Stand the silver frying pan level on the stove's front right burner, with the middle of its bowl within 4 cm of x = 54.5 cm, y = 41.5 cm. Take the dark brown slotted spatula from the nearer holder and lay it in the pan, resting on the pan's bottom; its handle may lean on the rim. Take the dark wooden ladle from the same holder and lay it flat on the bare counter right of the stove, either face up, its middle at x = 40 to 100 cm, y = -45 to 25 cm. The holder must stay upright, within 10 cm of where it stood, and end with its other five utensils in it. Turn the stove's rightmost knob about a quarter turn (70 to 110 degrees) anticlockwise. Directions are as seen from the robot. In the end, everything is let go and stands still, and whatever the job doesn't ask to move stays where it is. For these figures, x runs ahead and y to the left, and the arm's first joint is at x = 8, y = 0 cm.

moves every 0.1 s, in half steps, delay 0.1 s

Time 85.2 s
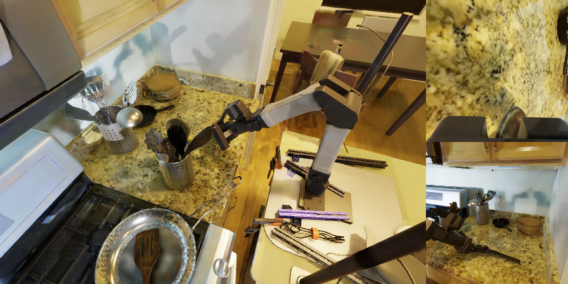C548 R512666415433565536460428556007

R503526511508500502493
R506530510508500500493
R506530508508500500493
R508530508506500500493
R506522508506500500493
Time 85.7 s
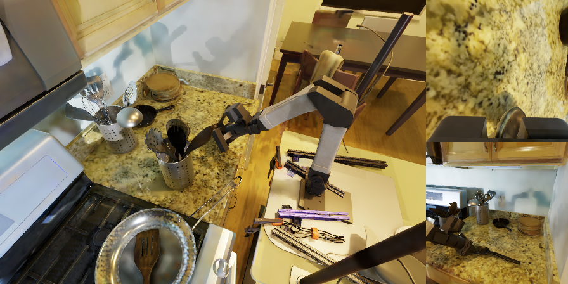C548 R511670415432564536460427556007

R506516510508500500493
R506512508508500500493
R508512508508500500493
R509514507507500498493
R510514507507500498493
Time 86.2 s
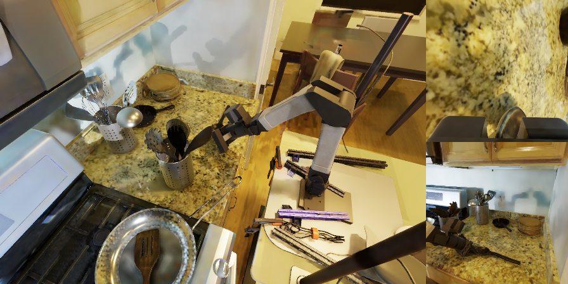C548 R511670416432563537461426555007

R509512507
R507506506
R502498507
R500494506
R501496504
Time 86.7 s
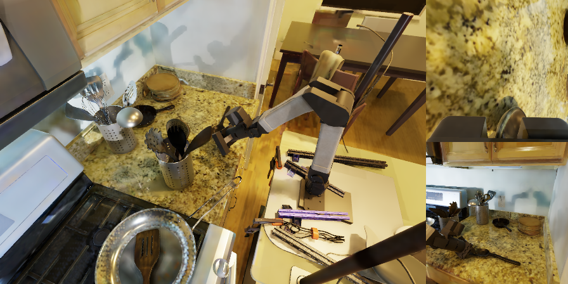C548 R512672416432563537460426554007

hold
hold
hold
hold
hold
